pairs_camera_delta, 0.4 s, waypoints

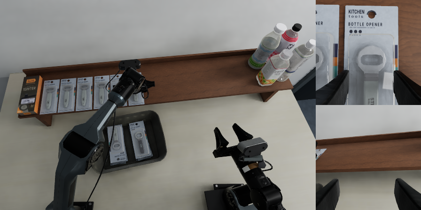R 234 85 685, -29 -76 58, 95 -16 26, 67. L -98 -73 868, -6 4 100, 99 -10 7, 50. Camera 902, 2 -45 -89

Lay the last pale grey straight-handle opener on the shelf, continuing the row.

R: position x=-40 y=-18 z=-14 rotation rx=-15.1 ry=-5.6 rz=-4.5 grip=-1 | L: position x=-4 y=-9 z=-29 rotation rx=+0.1 ry=-0.1 rz=-0.3 grip=+9
